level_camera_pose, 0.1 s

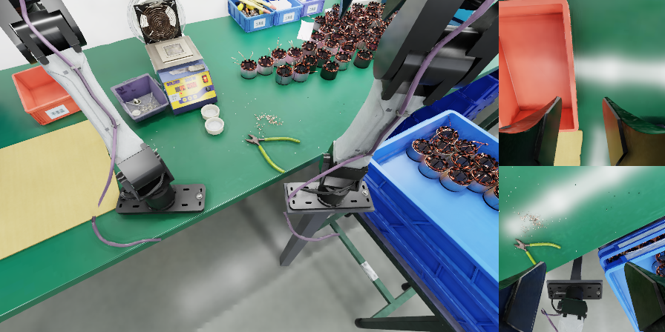R 239 234 534, -3 88 47, 100 2 3, 87. L -535 412 638, -25 89 38, 83 -1 56, 44. Camera 544, 2 84 54, 100 -2 0
R560559383497588547600502503087 L366603410475589538583499556044

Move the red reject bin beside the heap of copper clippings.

L363605410474590536581500559039
